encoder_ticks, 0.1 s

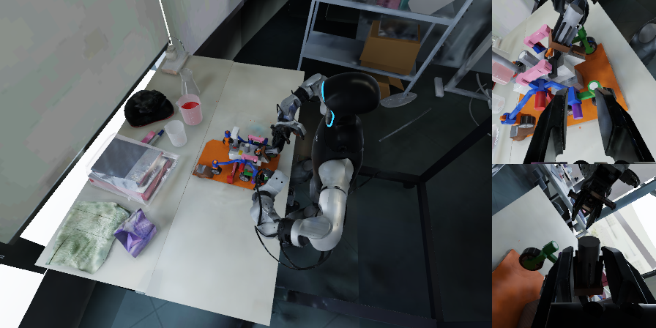R joints -26 -72 48 -23 -7 -40 1, 183 -11 159, 14 99 1, 49 -8 87, 25. L joints -69 98 -91 -11 -43 -49 -45, 206 107 152, 3 -89 -45, -83 23 -51, 21. Camera 200 532 902, 9 -53 -85, -99 -16 0
1758,1228,2593,1786,1970,1591,2059,25,1259,3162,1016,1919,1555,1487,1536,21

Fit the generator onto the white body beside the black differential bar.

1755,1233,2596,1783,1975,1598,2064,0,1260,3162,1016,1919,1555,1487,1536,22
